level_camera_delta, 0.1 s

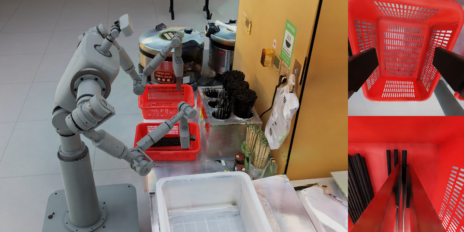R 66 1287 1551, 8 99 10, 1 10 -99, 5. L 22 1123 1985, 0 100 -1, 14 -1 -99, 88. Camera 1320, 0 56 83, 100 0 0

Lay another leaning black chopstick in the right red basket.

R500503501499500500496 L500500500500500500499
